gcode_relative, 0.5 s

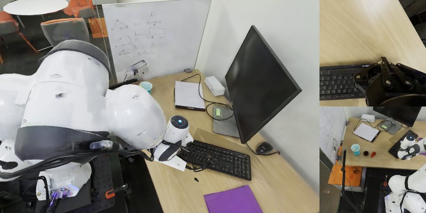R 457 -41 19, -1 1 -100, -79 62 1, 3. Camera 265 -341 821, 24 62 -74, 95 -31 4

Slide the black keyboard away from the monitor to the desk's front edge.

G91 G1 X14.0 Y40.7 Z-2.3 A-0.3 B-0.1 C-6.0 S17.9
